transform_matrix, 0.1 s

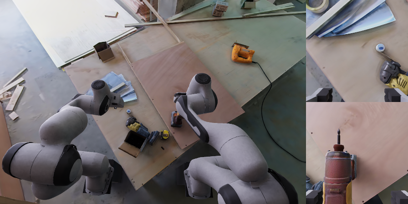R 352 -228 343, 4 -1 -100, -5 -100 1, 78. L 365 274 230, 2 1 -100, -1 -100 -1, 61. Camera -93 -6 1224, 45 0 -89, 3 -100 2
right matrix: 0.998 -0.046 0.044 0.352 -0.045 -0.999 -0.015 -0.228 0.045 0.012 -0.999 0.343; gripper: 0.078
left matrix: 1.000 -0.012 0.021 0.365 -0.012 -1.000 0.007 0.274 0.021 -0.007 -1.000 0.230; gripper: 0.061

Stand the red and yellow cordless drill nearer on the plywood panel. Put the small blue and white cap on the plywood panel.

right matrix: 0.997 -0.080 -0.003 0.359 -0.080 -0.997 0.000 -0.200 -0.003 0.000 -1.000 0.333
left matrix: 1.000 0.006 -0.002 0.379 0.006 -1.000 -0.001 0.250 -0.002 0.001 -1.000 0.191; gripper: 0.063
